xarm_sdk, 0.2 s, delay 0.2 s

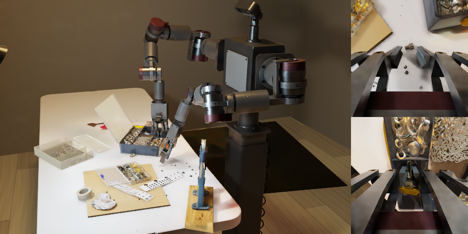R 342 -194 33, 0 1 -100, 84 -54 -1, 11. L 387 11 25, 26 -23 -94, -68 -73 0, 33. Camera 941 1676 870, -32 -88 -34, -94 34 0
right.set_servo_cartesian([341.7, -193.8, 32.8, -179.7, -0.3, 57.2])
right.set_gripper_position(109)
left.set_servo_cartesian([386.9, 10.8, 24.7, -179.7, -20.2, -43.0])
left.set_gripper_position(343)

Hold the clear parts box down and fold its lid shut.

right.set_servo_cartesian([342.4, -193.3, 45.2, -179.6, -0.3, 57.2])
right.set_gripper_position(216)
left.set_servo_cartesian([420.1, 29.4, 84.5, -186.6, -23.1, -33.8])
left.set_gripper_position(406)
